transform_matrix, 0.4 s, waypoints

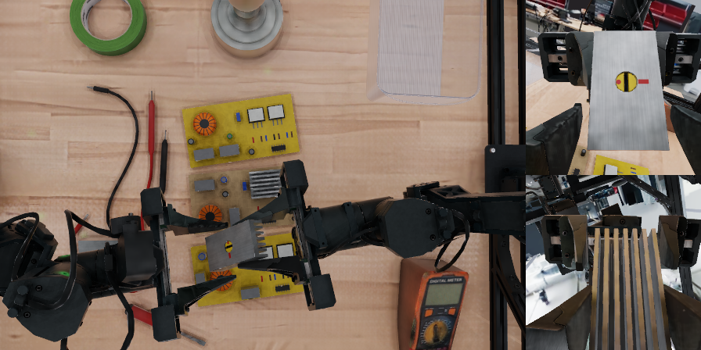R -74 -8 197, -17 98 8, -93 -19 32, 44. L -85 21 179, 16 -98 -11, -93 -19 30, 61. Camera -4 -11 704, 3 -4 -100, 1 -100 4
right matrix: -0.326 -0.931 -0.167 -0.074 0.024 -0.185 0.982 -0.008 -0.945 0.316 0.083 0.197; gripper: 0.044
left matrix: 0.318 -0.935 0.159 -0.085 -0.057 -0.186 -0.981 0.021 0.946 0.303 -0.112 0.179; gripper: 0.061

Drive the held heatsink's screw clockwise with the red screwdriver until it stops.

right matrix: -0.326 -0.931 -0.166 -0.074 0.026 -0.185 0.982 -0.008 -0.945 0.316 0.085 0.197; gripper: 0.000
left matrix: 0.312 -0.939 0.147 -0.093 -0.072 -0.178 -0.981 0.054 0.947 0.295 -0.123 0.179; gripper: 0.062
